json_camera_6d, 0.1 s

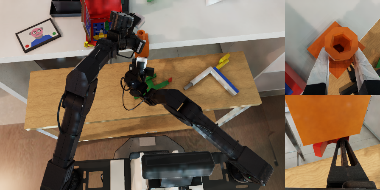R 9 -173 940, 18 -86 47, 98 17 -7, 0. L -9 -234 834, 49 -31 82, 77 59 -23, 32. Camera 705, 0 -38 -93
{"right": {"position": [0.009, -0.173, 0.940], "rotation": [0.025, -0.477, -0.879, 0.983, 0.174, -0.066], "gripper": 0.000}, "left": {"position": [-0.009, -0.234, 0.834], "rotation": [0.411, -0.742, -0.529, 0.770, 0.594, -0.234], "gripper": 0.032}}

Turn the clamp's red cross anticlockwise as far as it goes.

{"right": {"position": [0.015, -0.177, 0.943], "rotation": [0.026, -0.476, -0.879, 0.980, 0.186, -0.072], "gripper": 0.000}, "left": {"position": [-0.013, -0.239, 0.836], "rotation": [0.412, -0.740, -0.532, 0.779, 0.589, -0.216], "gripper": 0.000}}
